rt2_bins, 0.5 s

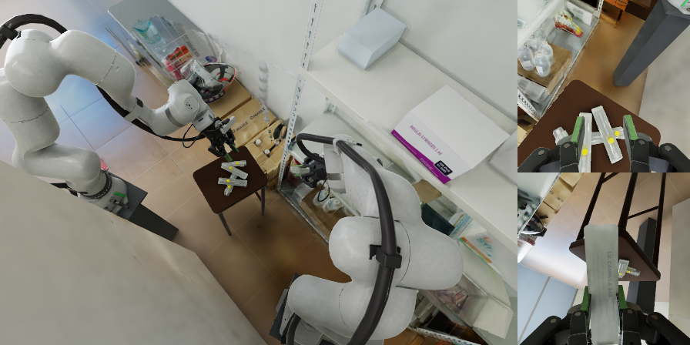R 430 -214 896, -3 68 -73, -89 -35 -29, 31. L 362 59 911, -18 -71 -68, -97 -1 26, 48. Camera -24 -264 1938, 33 17 -93, 46 -89 0

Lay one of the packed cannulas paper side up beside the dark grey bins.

0 144 89 108 97 106 156 255 126 126 112 158 119 122 121
